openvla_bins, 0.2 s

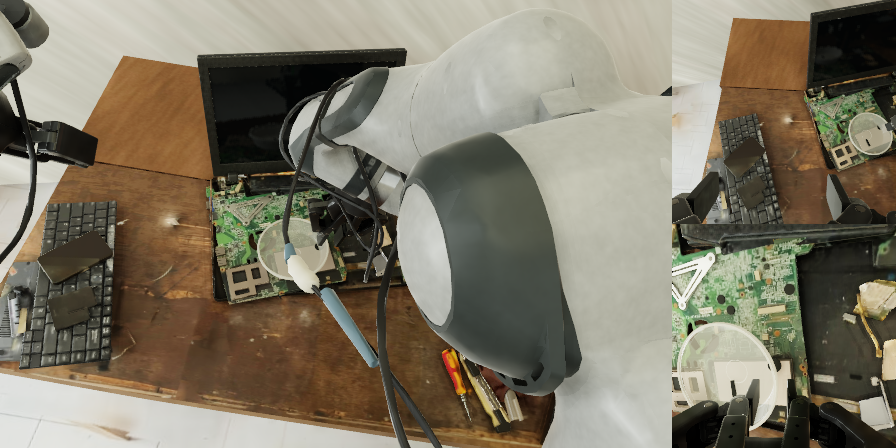R -10 24 923, -37 54 76, 92 10 38, 28. L -303 -73 571, 0 9 100, 99 13 -1, 89. Camera 845, 8 -55 -83

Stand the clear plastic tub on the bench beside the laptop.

127 131 132 128 128 128 80 128 128 128 128 128 128 253
